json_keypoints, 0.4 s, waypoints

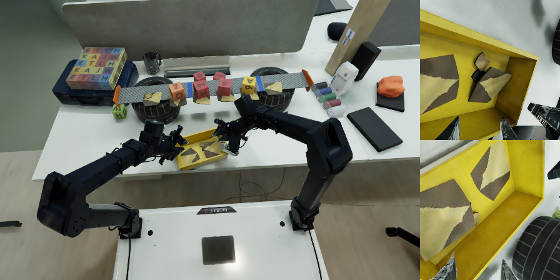R 307 -24 102, 10 69 -71, 9 71 70, 32. L 276 107 104, 45 -56 -70, 43 -55 72, 31. Camera -197 9 858, 55 0 -84, -4 -100 -3
{"right": {"points": [295.6, -107.8, 188.0, 304.8, -42.8, 84.2, 309.3, -6.1, 120.6]}, "left": {"points": [222.6, 174.9, 187.4, 287.5, 93.5, 122.4, 265.4, 121.5, 85.6]}}

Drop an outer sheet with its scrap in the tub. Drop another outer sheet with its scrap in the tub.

{"right": {"points": [283.9, -192.8, 209.2, 332.3, -122.3, 121.0, 343.4, -95.3, 164.0]}, "left": {"points": [228.6, 219.5, 207.1, 330.0, 159.5, 172.6, 310.3, 174.9, 127.0]}}
